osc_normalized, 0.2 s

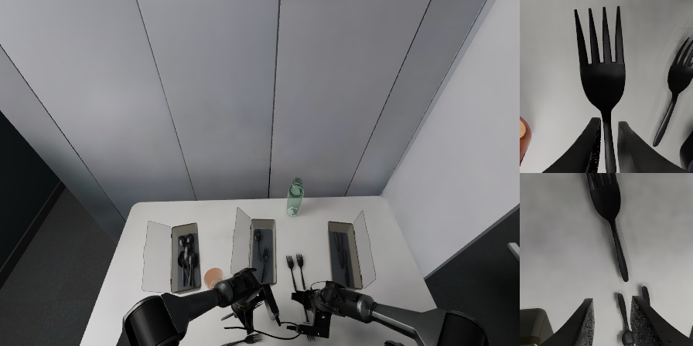R 180 -156 90, 23 2 -97, 20 98 7, 26. L 171 84 80, -1 13 -99, -94 -34 -3, 10. Camera -62 36 976, 68 -4 -73, -5 -100 1

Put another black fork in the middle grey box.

[-0.046, 0.062, -0.128, -0.043, 0.057, 0.174, 0.43, 0.191, -0.148, 0.094, -0.077, -0.080, 0.335, 1.00]
